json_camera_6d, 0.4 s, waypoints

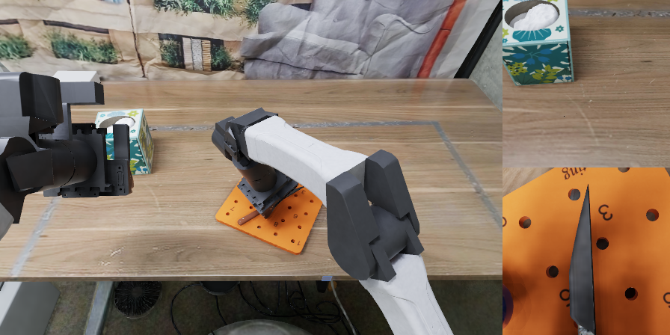R 21 93 727, 32 45 83, 57 61 -55, 42. L -234 28 521, -1 -8 100, 100 -2 1, 72. Camera 611, -1 -69 -72
{"right": {"position": [0.021, 0.093, 0.727], "rotation": [0.757, -0.650, 0.057, 0.568, 0.613, -0.550], "gripper": 0.042}, "left": {"position": [-0.234, 0.028, 0.521], "rotation": [-0.021, -0.997, -0.079, 1.000, -0.022, 0.010], "gripper": 0.072}}

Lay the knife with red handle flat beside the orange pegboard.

{"right": {"position": [0.021, 0.094, 0.727], "rotation": [0.757, -0.650, 0.057, 0.568, 0.613, -0.550], "gripper": 0.000}, "left": {"position": [-0.234, 0.028, 0.521], "rotation": [-0.021, -0.997, -0.078, 1.000, -0.022, 0.010], "gripper": 0.072}}
